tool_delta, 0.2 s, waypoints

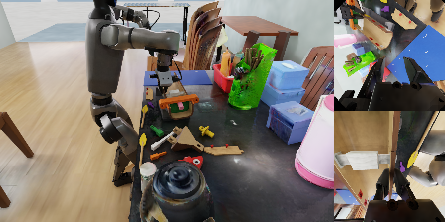R -14 422 824, 1 100 2, -98 2 -19, 9. L -64 335 1101, 35 80 -49, -46 60 65, 40. Camera 519, 0 54 84, 100 0 0

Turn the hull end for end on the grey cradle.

R505507510497502501491 L500500500500500500501
